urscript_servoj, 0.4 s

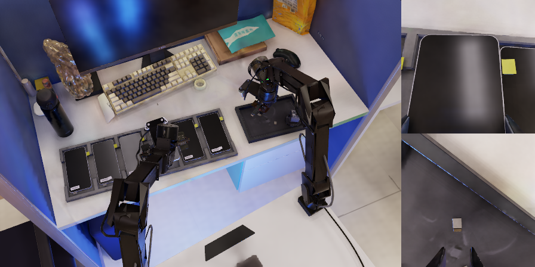R joints -9 112 83 -58 1 -31, 368 -355 42, 1 -1 -100, 40 -92 1, 21. L joints -36 111 70 -7 -17 -23, 412 29 55, 64 -20 -74, -18 -98 10, 76. Camera -226 225 1209, 45 -24 -86, -48 -88 -1
servoj([-0.1554, 1.9526, 1.4457, -1.0096, 0.0124, -0.5451]) # right
rq_move(195) # right
servoj([-0.6316, 1.9347, 1.2253, -0.1144, -0.2988, -0.4068]) # left
rq_move(35) # left

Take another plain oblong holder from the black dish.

servoj([-0.1543, 1.9455, 1.4401, -0.9980, 0.0039, -0.5511]) # right
rq_move(193) # right
servoj([-0.6398, 1.9580, 1.1682, 0.0161, -0.3940, -0.3320]) # left
rq_move(76) # left
